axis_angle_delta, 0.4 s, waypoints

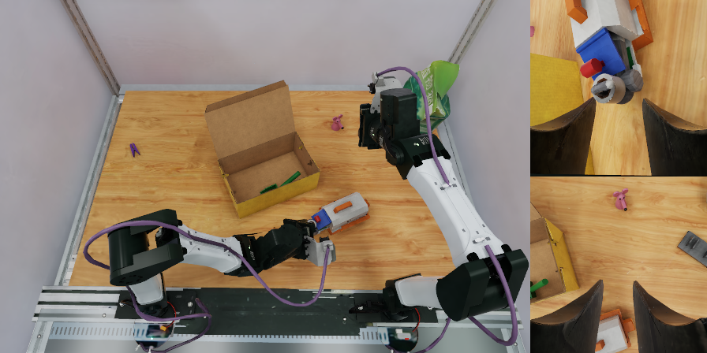R 376 -227 250, 81 9 -58, 10 -99 0, 32. L 186 -83 64, 51 -72 -48, -77 -12 -63, 45. Camera -162 10 956, 50 2 -87, 1 -100 -1

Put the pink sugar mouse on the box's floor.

right gripper: 3.2
left position: 0.7 -0.5 2.0; rotation: -0.86 -0.46 0.24 4.4; gripper: 4.6
